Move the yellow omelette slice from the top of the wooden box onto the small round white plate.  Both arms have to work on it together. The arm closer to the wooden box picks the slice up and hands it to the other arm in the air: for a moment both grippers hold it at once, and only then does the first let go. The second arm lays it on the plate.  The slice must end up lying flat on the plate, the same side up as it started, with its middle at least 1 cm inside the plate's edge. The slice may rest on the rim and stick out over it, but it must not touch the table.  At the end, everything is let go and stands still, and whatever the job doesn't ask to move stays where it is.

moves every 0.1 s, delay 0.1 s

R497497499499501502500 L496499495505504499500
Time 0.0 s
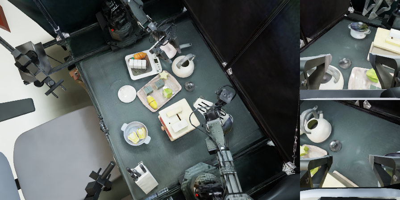C574 R569737314516577562414480548065 L534731367569536438564509576066

R494495499499503504500 L492498490510507497500
R489490499499504506500 L487494480520513498500
R484485501499504507500 L482490473528517499500
R479484501498505509494 L480488469526521494495
R476484501496505511495 L479489469520524488495
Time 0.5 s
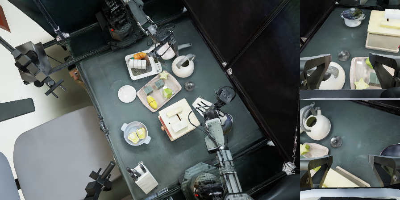C574 R565736312513582556420475555063 L528732360558555440577485561064

R473486500494506512495 L480490469519524489495
R471488499493506512500 L480490469521523492500
R470491498491505512500 L479491469523523493500
R471493499490505512500 L479492470523523493500
R472495499489505511500 L479492470523524494500
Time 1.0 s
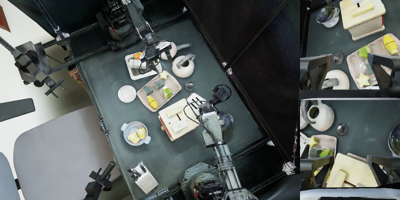C574 R555734311504589545430471565058 L520731350545568442589461524060

R473497499489505510500 L479492470523524494500
R475500499488505509494 L479491471523524494495
R476502499488505508494 L479492471523524494495
R480505499487505507495 L479492471522525495495
R482506499487505507500 L479491471522525495500
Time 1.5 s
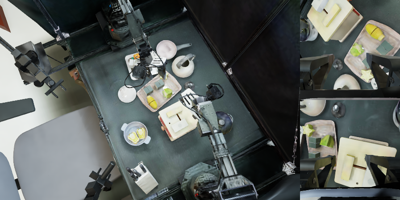C574 R545737309495597525440477577052 L512732338532585457585454473055

R486508500487506507500 L478491471522525496500
R488508501487506506500 L477490471521526497500
R491508501488506505500 L477490471521526497500
R495507502489507505500 L477489470520526497500
R497506502490506504494 L476490470520526498495
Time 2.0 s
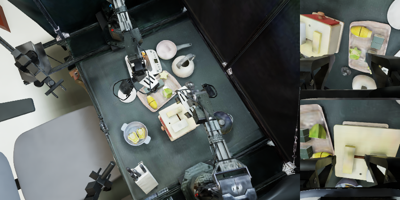C574 R539743307488599504448490585051 L503732327524595480562469428054

R498504503491506504494 L475489470520526499495
R497503503493505504495 L477489472518525500495
R498501503494505503500 L477488474516523500500
R499500503496504502500 L482488480511518500500
R499498504497503502500 L485487484507513500500
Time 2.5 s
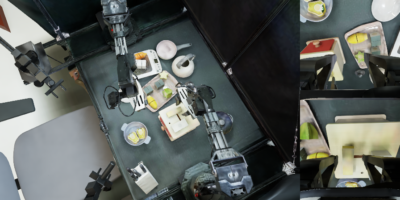C574 R538748307483598490455502590044 L494732314520598504526498404047

R499496504 L490486490502508500500
R500494505 L494487496500504500500
R500494504 L495487498
R501494504 L496488499
R500495503 L496488499
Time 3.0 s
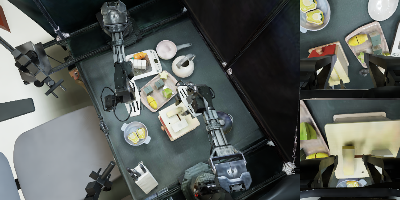C574 R538748307482598488457503590044 L492732312520598507521503402047

R500496502 L496488499
R500497501 L497489499
R500497501 L498490500
R500497500 L499491500
L499493500
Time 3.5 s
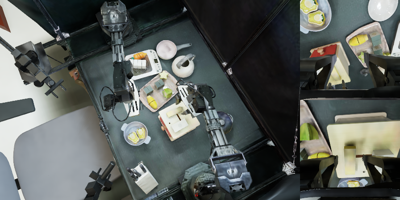C574 R538747308481598489457502590044 L491730311520598505520501402047

L500496500
hold
hold
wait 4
R499506499
R498510499
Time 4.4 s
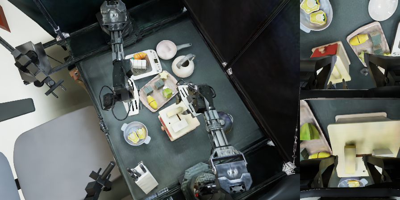C574 R538747308481598490457501590044 L491729311520598505520501402047

R499514498
R498513497
R498513496
R498515496
R497515496
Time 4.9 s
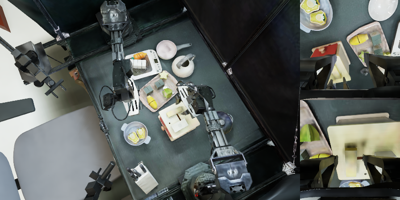C574 R538749308481598492458500591044 L491729311520598505520501402047

R497517496
R497515496498498500500
R497512496498498500500
R497509496498498500500
R498509495497498499500
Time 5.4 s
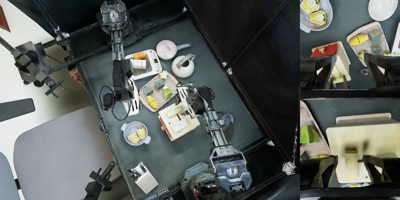C574 R538751308481598492459499591044 L491729311520598505520501402047

R498508496497498499500
R497508496497498500500
R497506497
R498504498
R499503498
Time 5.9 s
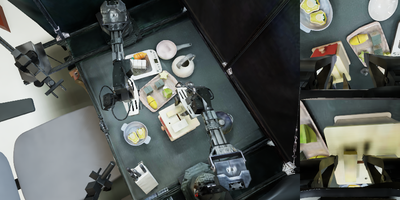C574 R537753308481598490457501591044 L491729311520598505520501402047

R499502499
R499502499
R499502499
R500502499
R500502499
R500502499
R500502499
R500502498
R500502499
R500502498
R500502499
R500502499
R499502499500500500471
R500502498499500500471
R501502499500500499484
R501502499500500499490
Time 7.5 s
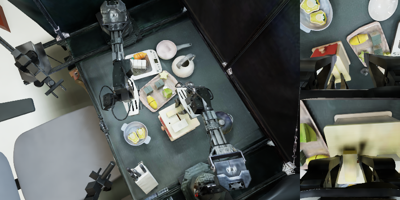C574 R537753308480598490457501590026 L491729311520598505520501402047

R501502499500500499490
R501501499500500499490
R500489500 L497502498
R500477500 L495502496
R485463500500504500490 L491503493
R471452504503509500490 L490506491
R450458503504512501490 L490508488
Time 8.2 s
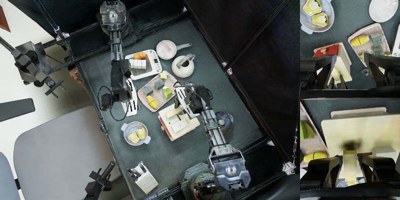C574 R533746306482597486461506592026 L489728310520598504519500402047

R438470501504513501490 L492509486
R438479501504512501490 L501509488
R444485502504510501490 L508509491
R458489505504509501490 L512508494
R469490506503507501490 L515507496
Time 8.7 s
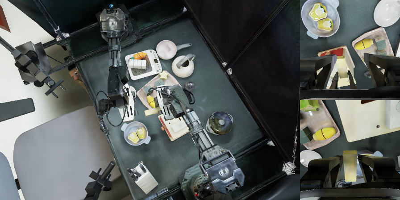C574 R510741304481598491476505597026 L487730305520598503518500402047

R483490507503505501490 L516506499
R493490507503503502490 L515506499501498500500
R499491507503502502490 L511505499
R500491507502502501490 L508504500
R500491506502502501490 L505505501
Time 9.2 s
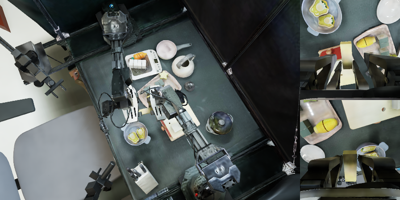C574 R504740305481598492479504598026 L491730304520598504519500402047

R500491506502502501490 L506505501
R501493505 L506504501
R501495503 L505505500
R501496503 L504504501
R501497502 L503503500
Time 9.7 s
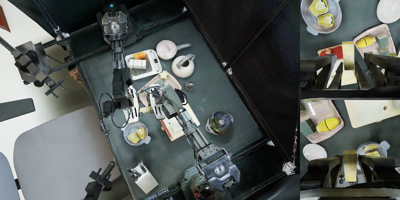C574 R503739306480598493480503598026 L491731304520598504519500402047

R501498501 L501502500
R501498501
hold
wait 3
L502505501499499500500
L503510501
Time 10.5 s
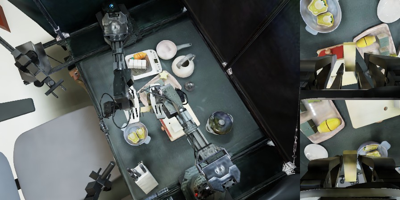C574 R503739306480598494481502598026 L492732304520598505520501402047

L503512503499499499500
L501507503
L500502503
L499501504
L501502504
